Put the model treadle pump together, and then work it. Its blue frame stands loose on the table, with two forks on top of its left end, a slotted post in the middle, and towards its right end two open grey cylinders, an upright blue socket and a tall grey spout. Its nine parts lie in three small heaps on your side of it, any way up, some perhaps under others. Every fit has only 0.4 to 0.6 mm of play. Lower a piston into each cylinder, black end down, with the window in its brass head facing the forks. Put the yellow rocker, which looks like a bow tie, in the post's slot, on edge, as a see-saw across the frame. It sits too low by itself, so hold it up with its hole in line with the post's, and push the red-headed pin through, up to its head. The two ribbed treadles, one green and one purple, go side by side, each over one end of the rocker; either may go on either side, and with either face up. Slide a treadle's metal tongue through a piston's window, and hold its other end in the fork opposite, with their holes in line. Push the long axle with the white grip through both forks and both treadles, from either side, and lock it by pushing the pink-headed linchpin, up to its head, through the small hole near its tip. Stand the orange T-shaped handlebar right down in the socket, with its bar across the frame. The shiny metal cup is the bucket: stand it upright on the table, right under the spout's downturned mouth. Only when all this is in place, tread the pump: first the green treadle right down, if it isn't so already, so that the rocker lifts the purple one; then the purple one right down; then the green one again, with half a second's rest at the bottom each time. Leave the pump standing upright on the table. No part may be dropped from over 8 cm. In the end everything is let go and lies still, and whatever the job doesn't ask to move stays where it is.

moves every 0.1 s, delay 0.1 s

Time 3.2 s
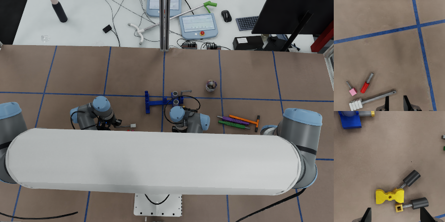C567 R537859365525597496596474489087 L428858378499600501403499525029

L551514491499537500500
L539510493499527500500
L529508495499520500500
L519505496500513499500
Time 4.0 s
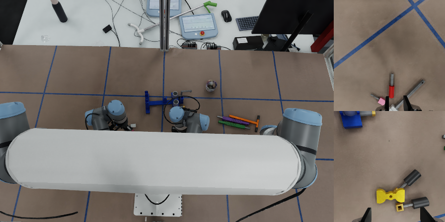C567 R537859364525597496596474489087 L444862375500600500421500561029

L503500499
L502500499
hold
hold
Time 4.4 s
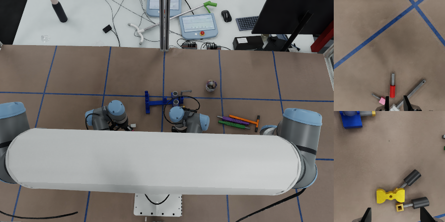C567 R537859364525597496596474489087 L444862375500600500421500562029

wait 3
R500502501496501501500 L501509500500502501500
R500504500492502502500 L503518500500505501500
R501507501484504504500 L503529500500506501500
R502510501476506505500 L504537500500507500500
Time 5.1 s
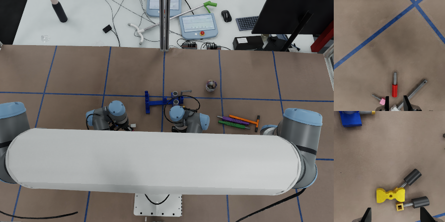C567 R537860364525597493596475489087 L445864374500600500422500563029

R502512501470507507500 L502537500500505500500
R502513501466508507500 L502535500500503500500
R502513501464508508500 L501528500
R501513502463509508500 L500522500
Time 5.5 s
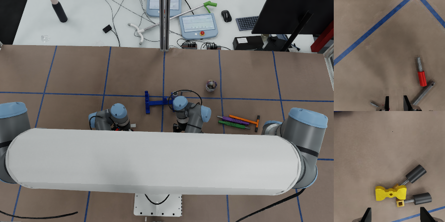C567 R538863364519593469597477490087 L445872374500600500425500566029

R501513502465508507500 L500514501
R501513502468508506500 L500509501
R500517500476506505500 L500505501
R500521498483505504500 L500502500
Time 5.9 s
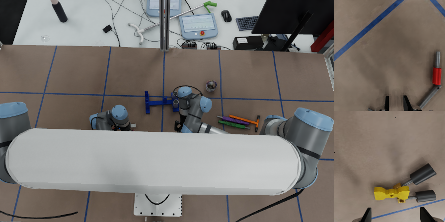C567 R539867363511581442597480490087 L445877374500600500425500567029

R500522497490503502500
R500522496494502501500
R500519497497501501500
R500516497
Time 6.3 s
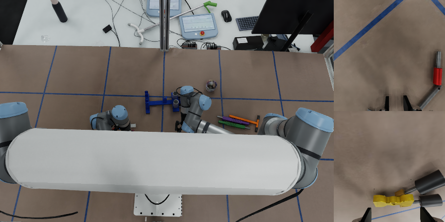C567 R539872363507574434598481489087 L445877374500600500425500567029

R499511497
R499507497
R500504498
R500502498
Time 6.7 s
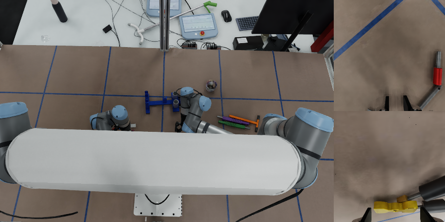C567 R538875362506574433598482489087 L445877374500600500425500567029

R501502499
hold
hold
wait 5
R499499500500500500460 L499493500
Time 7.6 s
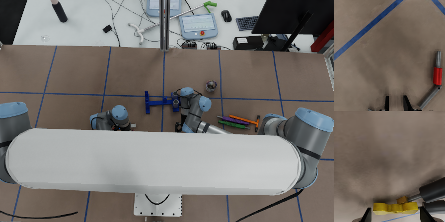C567 R539875362506574433598481489087 L446877374500600500425500567029

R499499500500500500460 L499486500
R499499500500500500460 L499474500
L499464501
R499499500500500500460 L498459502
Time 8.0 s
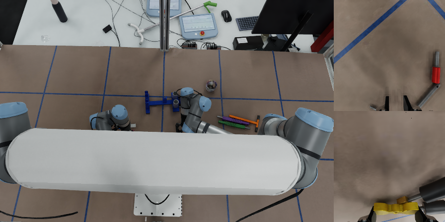C567 R539875362507574433598481489072 L446874374500600500426500567029

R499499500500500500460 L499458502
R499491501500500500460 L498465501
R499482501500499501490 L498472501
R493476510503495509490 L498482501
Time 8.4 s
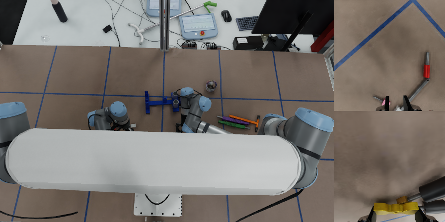C567 R539875362507574433598481489072 L446864374500600500425500567029

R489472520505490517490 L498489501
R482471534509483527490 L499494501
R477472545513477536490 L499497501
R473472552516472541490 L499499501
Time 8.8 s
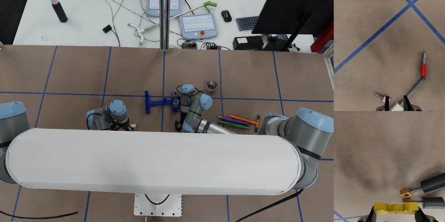C567 R536869366502577436600493496072 L446861374500600500425500567029

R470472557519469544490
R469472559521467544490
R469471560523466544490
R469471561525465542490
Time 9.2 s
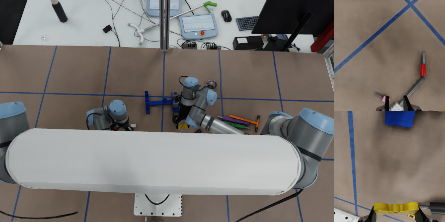C567 R529862379488584447594527522072 L446861374500600500425500567029

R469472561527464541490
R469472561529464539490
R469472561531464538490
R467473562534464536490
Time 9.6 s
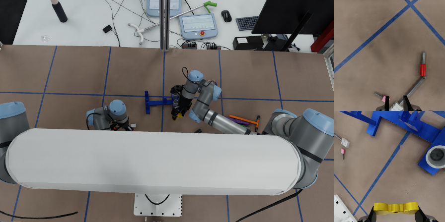C567 R521855393472588461569547555072 L445861374500600500425500567029

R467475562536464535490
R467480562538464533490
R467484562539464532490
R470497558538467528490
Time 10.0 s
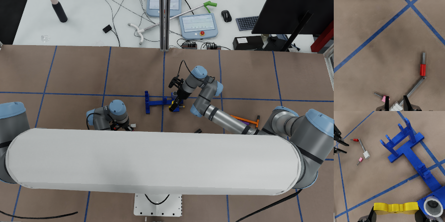C567 R513850408456586476534541585072 L445861374500600500425500567029

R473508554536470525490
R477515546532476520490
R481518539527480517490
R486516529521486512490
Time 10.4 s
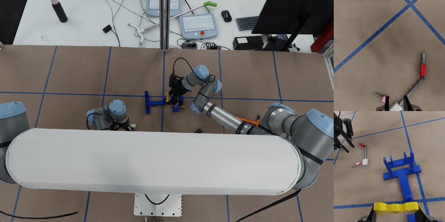C567 R506851421443581488504517598072 L445861375500600500425500567029

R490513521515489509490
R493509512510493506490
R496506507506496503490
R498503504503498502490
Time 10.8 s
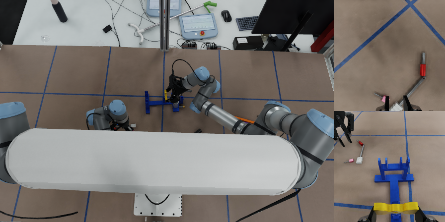C567 R504854426437577494493502600072 L445861375500600500425500567029

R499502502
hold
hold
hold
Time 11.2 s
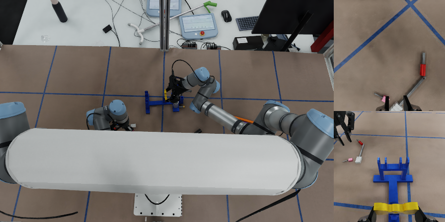C567 R503855427436577494492501600072 L445861374500600500425500567029

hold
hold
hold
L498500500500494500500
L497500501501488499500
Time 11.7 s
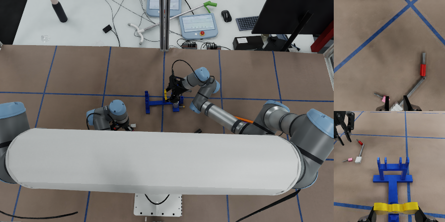C567 R503855427436577494492500600072 L445861374500600500425500566029

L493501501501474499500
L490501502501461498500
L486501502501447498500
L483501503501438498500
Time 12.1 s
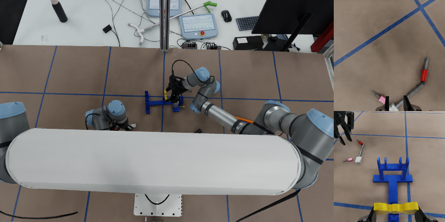C567 R503855427436577494492500600072 L444861374500600500414500551029

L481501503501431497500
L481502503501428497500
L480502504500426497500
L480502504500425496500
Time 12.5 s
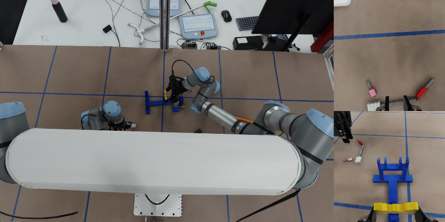C567 R503855427436577494492500600072 L440862375502600502400502499029

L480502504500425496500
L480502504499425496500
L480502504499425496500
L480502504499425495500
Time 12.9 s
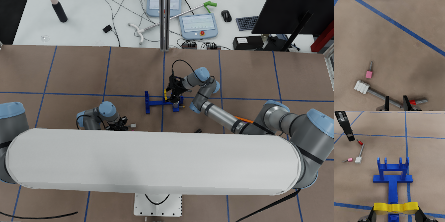C567 R503855427436577494492500600072 L435863376503600503420504440029

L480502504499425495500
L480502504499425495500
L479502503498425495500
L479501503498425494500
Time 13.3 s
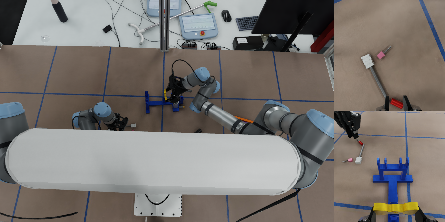C567 R503855427436577494492500600072 L430864376505600504471505404029

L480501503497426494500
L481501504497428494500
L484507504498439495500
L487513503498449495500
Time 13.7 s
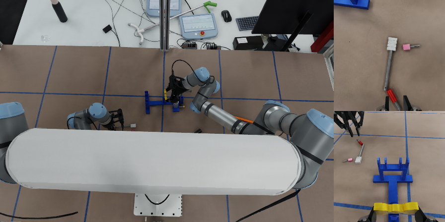C567 R503855427436577494492500600072 L425864377506600505532503405029

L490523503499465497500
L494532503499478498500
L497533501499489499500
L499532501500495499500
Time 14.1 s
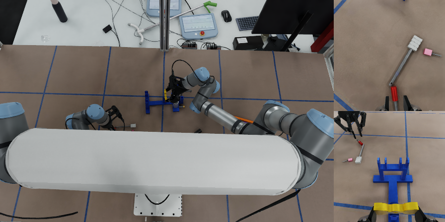C567 R503855427436577494492500600072 L422869378507600506562500421029

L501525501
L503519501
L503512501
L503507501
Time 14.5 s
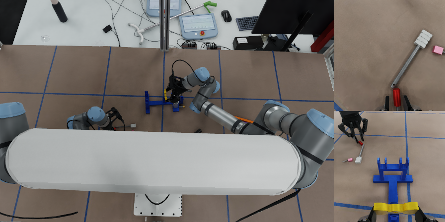C567 R503855427436577494492500600072 L422876378507600506564500423029

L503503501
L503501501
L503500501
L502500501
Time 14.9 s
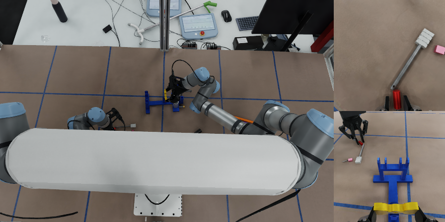C567 R503855427436577494492500600072 L422877378508599506564500423029

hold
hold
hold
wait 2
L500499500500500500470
